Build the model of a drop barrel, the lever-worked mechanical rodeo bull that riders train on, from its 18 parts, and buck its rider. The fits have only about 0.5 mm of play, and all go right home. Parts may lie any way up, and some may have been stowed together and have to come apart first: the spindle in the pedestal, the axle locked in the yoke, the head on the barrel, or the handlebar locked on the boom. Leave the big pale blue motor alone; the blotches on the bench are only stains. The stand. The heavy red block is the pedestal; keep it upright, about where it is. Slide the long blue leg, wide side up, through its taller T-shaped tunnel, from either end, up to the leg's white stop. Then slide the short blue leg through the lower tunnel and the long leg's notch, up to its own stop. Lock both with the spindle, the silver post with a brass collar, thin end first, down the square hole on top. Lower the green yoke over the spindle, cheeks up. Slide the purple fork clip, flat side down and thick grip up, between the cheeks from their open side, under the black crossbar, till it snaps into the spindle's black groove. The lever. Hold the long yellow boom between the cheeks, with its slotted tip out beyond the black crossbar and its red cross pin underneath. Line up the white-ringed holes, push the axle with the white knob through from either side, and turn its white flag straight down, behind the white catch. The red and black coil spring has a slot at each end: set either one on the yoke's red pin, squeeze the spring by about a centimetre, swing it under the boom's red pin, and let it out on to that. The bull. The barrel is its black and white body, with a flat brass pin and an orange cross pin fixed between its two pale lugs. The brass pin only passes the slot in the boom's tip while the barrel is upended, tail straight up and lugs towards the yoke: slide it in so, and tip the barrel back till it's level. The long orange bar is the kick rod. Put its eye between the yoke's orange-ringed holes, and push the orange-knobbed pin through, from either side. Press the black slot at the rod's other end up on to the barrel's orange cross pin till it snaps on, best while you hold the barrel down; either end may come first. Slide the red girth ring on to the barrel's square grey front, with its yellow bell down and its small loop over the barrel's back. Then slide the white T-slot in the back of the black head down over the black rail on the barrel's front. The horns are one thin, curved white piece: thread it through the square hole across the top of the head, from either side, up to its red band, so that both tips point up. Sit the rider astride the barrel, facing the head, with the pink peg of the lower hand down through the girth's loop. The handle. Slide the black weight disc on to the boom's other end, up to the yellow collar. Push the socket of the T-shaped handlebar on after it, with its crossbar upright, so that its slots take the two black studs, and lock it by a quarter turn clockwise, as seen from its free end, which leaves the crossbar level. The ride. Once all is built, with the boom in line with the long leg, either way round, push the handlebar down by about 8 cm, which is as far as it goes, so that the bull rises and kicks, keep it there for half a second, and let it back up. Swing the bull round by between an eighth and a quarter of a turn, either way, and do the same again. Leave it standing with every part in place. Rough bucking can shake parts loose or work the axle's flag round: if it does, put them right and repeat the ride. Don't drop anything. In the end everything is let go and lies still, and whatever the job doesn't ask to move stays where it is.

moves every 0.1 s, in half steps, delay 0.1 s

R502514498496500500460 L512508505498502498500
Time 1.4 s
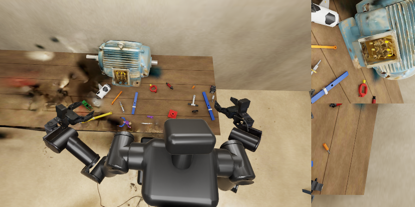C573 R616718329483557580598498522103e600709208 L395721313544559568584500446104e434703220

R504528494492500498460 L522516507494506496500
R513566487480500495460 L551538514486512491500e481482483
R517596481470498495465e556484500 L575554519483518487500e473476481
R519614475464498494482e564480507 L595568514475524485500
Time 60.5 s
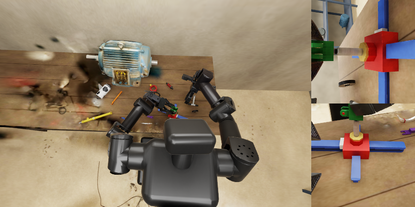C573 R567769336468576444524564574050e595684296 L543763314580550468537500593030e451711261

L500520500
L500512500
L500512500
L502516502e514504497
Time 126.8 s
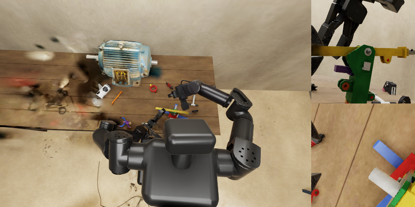C573 R540766354482593531409496458050e613674296 L522763319567489574518598498016e430700266

R527556577525468515500 L505500526502532502490
R529554565523468515500 L505500522502526502490
R530548545520474511500 L503500514502518500490
R525542525516482507500 L504500508502512500490
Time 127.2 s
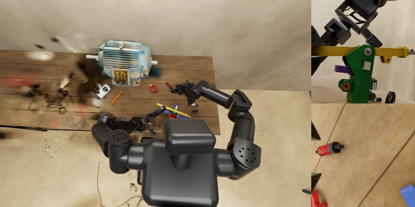C573 R544777372461582542425497434050e615675294 L524763324582489557517598494016e430695274

R516528511510488504500
R512520503504492502500
R508510502
R506506498
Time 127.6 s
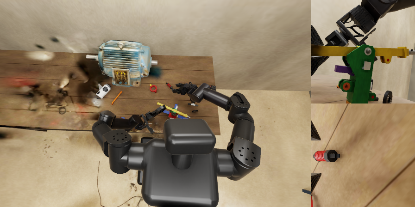C573 R546781374456578544429499430050e615677293 L524763324583489555517598494016e430695276

R500502496
R500502496
R500502496
hold
R500504498
R502502498
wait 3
R498502502
R496502502
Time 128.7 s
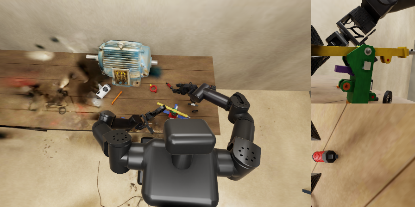C573 R546781374456578544429499429050e615678293 L524763324583489555517598494016e430695276

R496502504
R496502506
R496500504
R496498502
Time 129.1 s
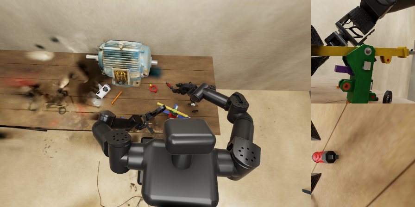C573 R546781375456579543429499429050e614678293 L524763324583489555517598494016e430695276

hold
hold
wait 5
R489518512
R477536523498502500500
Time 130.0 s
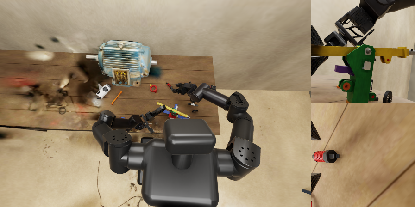C573 R545782375456578543429499429050e612678294 L524763324583489555517598494016e430695276

R471546523
R473546523
R481540519
R485534513
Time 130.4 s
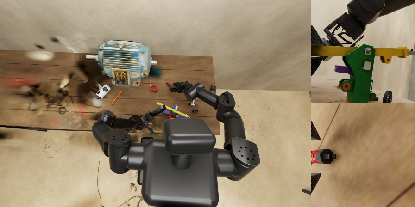C573 R540789381456579543429498430050e599682296 L524763324583489555517598494016e430695276

R492526510
R494522506
R498512502500500498460
R502506498500500498460
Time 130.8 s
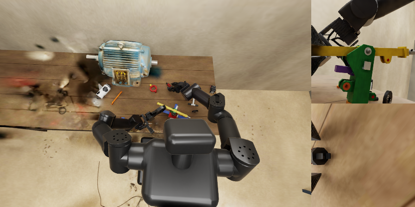C573 R537794383456579543429499430042e589685296 L524763324583489555517598494016e430695276

R504504498500500500460
R504504498500500500476
R504504498500500500476
R504504498500500500476
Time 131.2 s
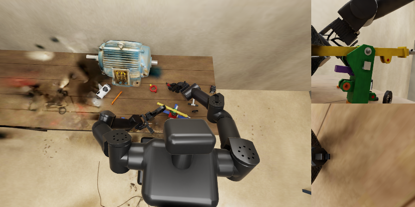C573 R537794383456579543429498430025e588685295 L524763324583489555517598494016e430695276

R504504498
R504504498
R504504498
R504504498
R504504496
R504504496
R504504498
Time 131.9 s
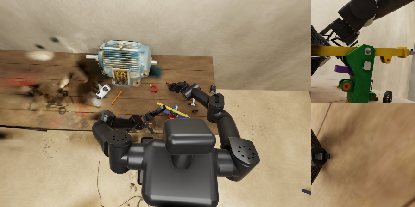C573 R537794383456579543429498430025e588685295 L524763324583489555517598494016e430695276

R504504498
R504504498
R504504498
R504504498
R504504498
R504504496
R504504496
R502504498
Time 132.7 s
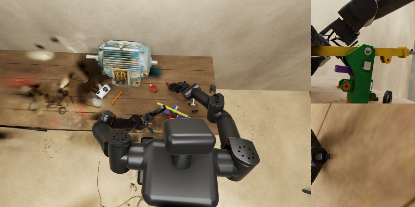C573 R537794383456579543429498430025e588685295 L524763324583489555517598494016e430695276

R502504498
R502504496
R502502496
R502502496
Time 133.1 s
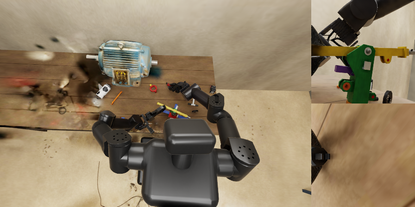C573 R537794383456578543429499430025e588685295 L524763324583489555517598494016e430695276

R502504498
R504504498
R504504498
R502502496
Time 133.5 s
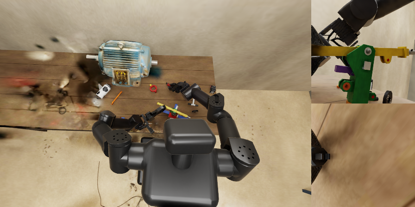C573 R537794383456579543429498430025e588685295 L524763324583489555517598494016e430695276

R504502496
R504504498
R504504498
R504504498
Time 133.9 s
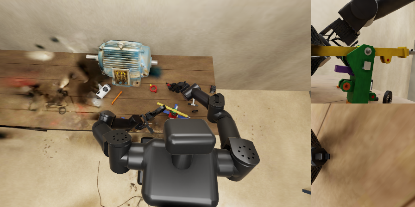C573 R537794383456578543429498430025e588685295 L524763324583489555517598494016e430695276

R502504498
R502504498
R504496498
R504490496
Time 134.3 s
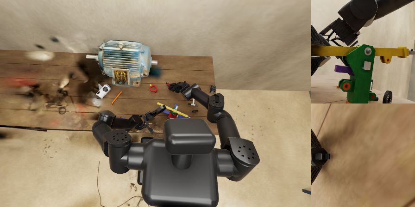C573 R537794383456579543429498430025e589685296 L524763324583489555517598494016e430695276

R504472498498502500490
R502456498496504502490
R503456486483514515490
R507466474471526525490
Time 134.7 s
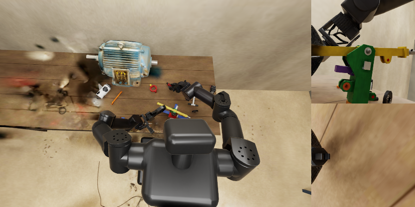C573 R538788380455580540425491434025e597682296 L524763324583489555517598494016e430695276

R515474467465532526490
R516476465465532526490
R518482459467532527490
R520484455465532526490
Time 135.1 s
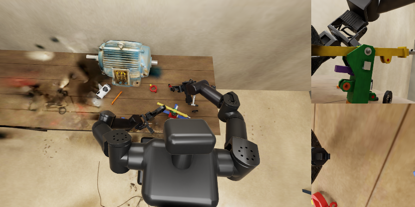C573 R540784373448580531418464456025e604681296 L524763324583489555517598494016e430695276

R520486453465530526490
R520486455465532526490
R522488451463532526490
R524488451465530526490
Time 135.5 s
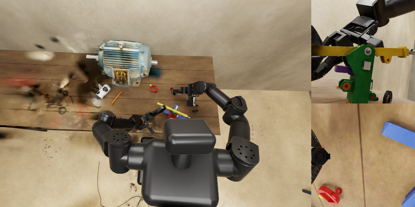C573 R543780362439576523421440488025e612682291 L524763324583489555517598494016e430695276

R526488453465530524490
R528490449463532524490
R528488449465532526490
R530490447465530528490
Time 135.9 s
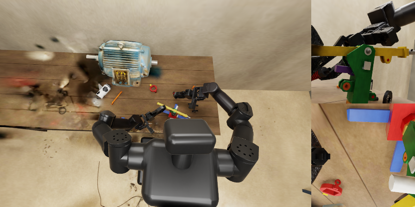C573 R547777352429568518436427523025e619685285 L524763324583489555517598494016e430695276

R528490445463528528490
R530494447463530526490
R532494447465530528490e520528447
R533494443465528528490e516528445
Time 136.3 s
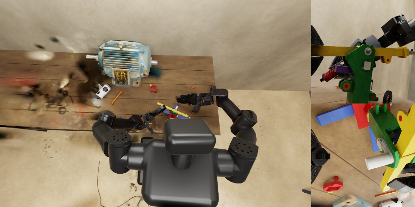C573 R551773342419556518460426554025e625689276 L524763324583489555517598494016e430695276

R532494447463530530490
R532496445463528530490
R533500441465526530490
R533500441465526532490
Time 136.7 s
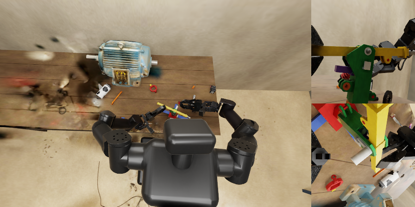C573 R557769331411539524495439579025e627695265 L524763324583489555517598494016e430695276

R531502437465524532490
R529504435467524533490
R521504435466522537490
R517504433466520539490
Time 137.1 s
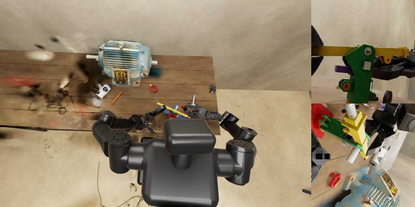C573 R563767322408523532521459589025e626699256 L524763324583489555517598494016e430695276

R503502430468518539490
R495498430470516541490
R481492437474514541490
R470490447476514539490e473522433
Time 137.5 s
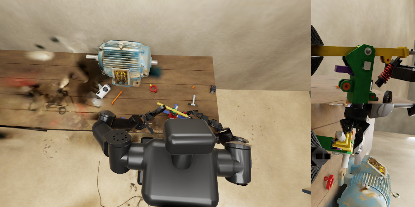C573 R565766311409504542541488590025e619706245 L524763324583489555517598494016e430695276

R471500477487508521490
R474510503496504506490
R483510513
R489504512
